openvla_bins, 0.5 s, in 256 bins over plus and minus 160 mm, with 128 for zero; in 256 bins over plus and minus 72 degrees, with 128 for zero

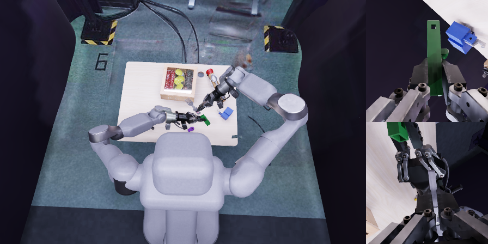R 84 -67 1255, -65 55 53, -6 65 -76, 8. L 137 -17 1340, 97 8 21, -13 -57 81, 14. Camera 1374, 0 -30 -95

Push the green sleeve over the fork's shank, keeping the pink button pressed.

122 131 137 129 129 126 0 118 134 111 138 144 130 0
